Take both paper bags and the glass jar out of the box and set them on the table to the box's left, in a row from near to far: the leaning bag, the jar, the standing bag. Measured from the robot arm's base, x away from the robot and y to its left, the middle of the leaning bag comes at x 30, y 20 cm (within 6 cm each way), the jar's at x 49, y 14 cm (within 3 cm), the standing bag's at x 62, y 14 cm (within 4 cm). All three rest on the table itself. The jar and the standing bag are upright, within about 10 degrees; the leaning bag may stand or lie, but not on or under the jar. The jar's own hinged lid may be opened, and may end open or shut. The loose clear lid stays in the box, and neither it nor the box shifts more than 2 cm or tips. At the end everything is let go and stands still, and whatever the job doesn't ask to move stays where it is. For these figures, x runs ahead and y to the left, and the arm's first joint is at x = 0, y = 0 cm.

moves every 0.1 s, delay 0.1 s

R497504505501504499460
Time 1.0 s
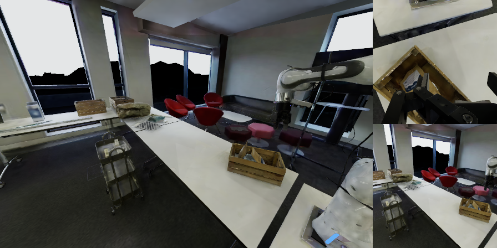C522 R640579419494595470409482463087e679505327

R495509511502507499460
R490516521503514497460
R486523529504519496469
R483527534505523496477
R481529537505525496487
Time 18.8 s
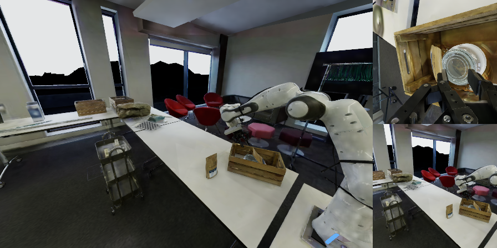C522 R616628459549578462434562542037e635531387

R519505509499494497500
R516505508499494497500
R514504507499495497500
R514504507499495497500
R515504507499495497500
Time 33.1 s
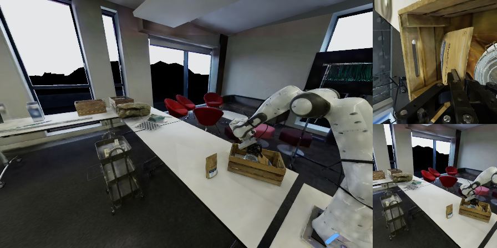C522 R644647449561570463439571534007e638527385

R500500499500501500493
R500500499500500500493
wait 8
R494493501
R489485504
R484477507
R480470508500501501494
R477462508500501504494
R475456508501501508494
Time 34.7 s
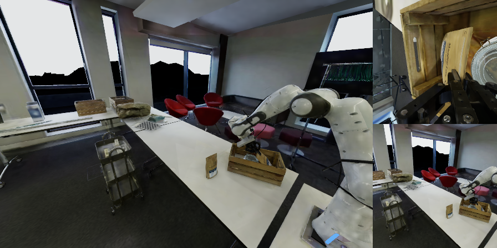C522 R641642452561571464438571535006e638527384

R478449503504501514494
R482444498507501518494
R487440492510501522494
R492441488513501524494
R496444485514501526494
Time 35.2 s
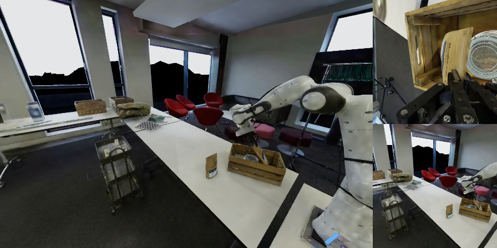C522 R634626456549582470429557540006e644520377

R497447482515501527494
R497449480515500527494
R496451480516500527494
R490452472516500527494
R485452464516500526494
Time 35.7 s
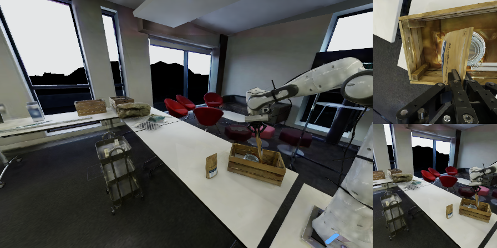C522 R632606455522597486416526549006e659507357

R480465455512500520494
R477477448509500514494
R474489446506500510494
R477497458504500507494
R477500459503501505494
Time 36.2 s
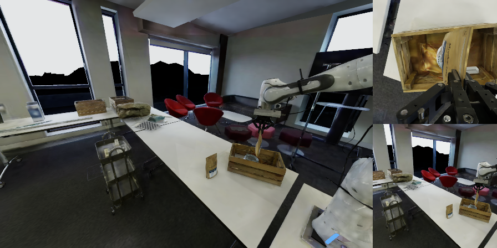C522 R625594440503600498413504549006e672504335

R476501459502502504494
R473501455502503503494
R477500463502503503494
R478500462502503503494
R478501460502503504494
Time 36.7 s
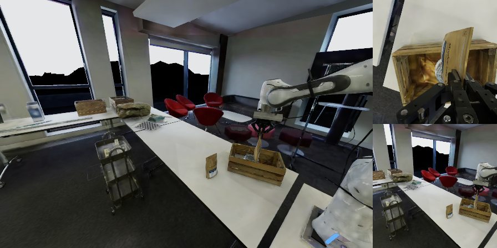C522 R618595429503600498413503549006e676505328

R475503455501504504494
R480502463501503504494
R480506462501504504494
R479510462500506504494
R476514458499507505494
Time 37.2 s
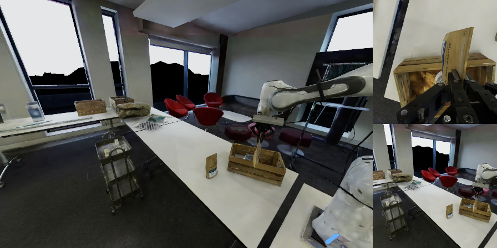C522 R610597415501600497414502550006e679506322

R480512466500506504494
R481514466500507504494
R481517465499508505494
R479521461498509506494
R483517468499508505494
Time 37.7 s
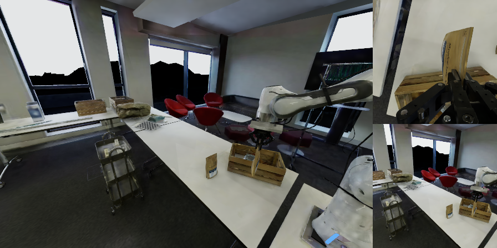C522 R602603402498600494417502555006e681507319

R483518468499508505494
R481519466498509505494
R479522462497510506494
R483518469498508505494
R483518469498508504494
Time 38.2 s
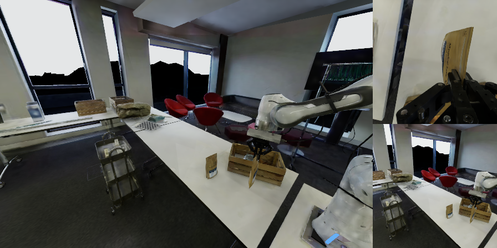C522 R596611391494599490421501561006e681507318

R482519467498509505494
R479522463498510505494
R483518470498509504494
R484520470498509504494
R482522470498509504494
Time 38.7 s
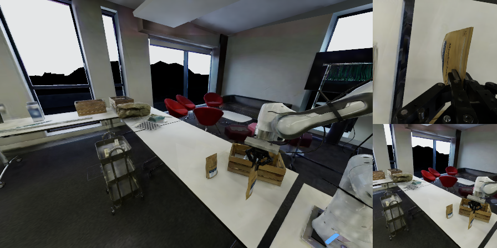C522 R590618380490599487425501567006e681507318

R480526466497510505494
R483533471498508504494
R488535479498507503494
R492534487499506501494
R494526493499505501494
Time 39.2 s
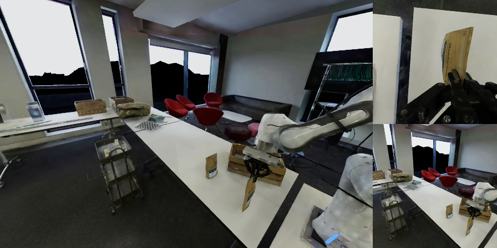C522 R585629371486598486430500571006e679506320

R494522496499504501494
R495518497499504501494
R496516497500503501494
R496515497
R497511497
